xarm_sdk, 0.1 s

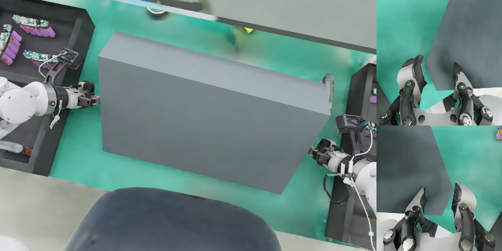R 400 -304 200, 43 50 -75, 23 -87 -44, 45. L 407 307 199, 42 -50 -76, -24 -87 44, 46. Camera 193 -3 1068, 21 5 -98, 23 -97 0
right.set_servo_cartesian([400.2, -304.0, 199.7, -149.6, -29.6, -1.0])
right.set_gripper_position(321)
left.set_servo_cartesian([407.1, 307.0, 199.0, 150.0, -29.0, 0.1])
left.set_gripper_position(324)

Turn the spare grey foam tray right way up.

right.set_servo_cartesian([418.8, -292.1, 219.0, -148.6, -41.6, -0.1])
right.set_gripper_position(337)
left.set_servo_cartesian([423.2, 294.7, 219.7, 148.5, -41.5, -0.6])
left.set_gripper_position(341)
